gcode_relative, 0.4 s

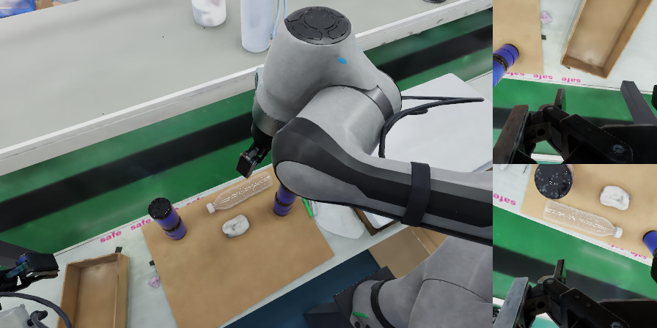R 401 -119 348, 15 7 -99, -42 91 0, 88. L 341 363 350, 17 3 -99, -16 99 0, 88. Camera 138 40 852, 45 -22 -87, -43 -90 0

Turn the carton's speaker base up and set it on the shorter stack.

M2
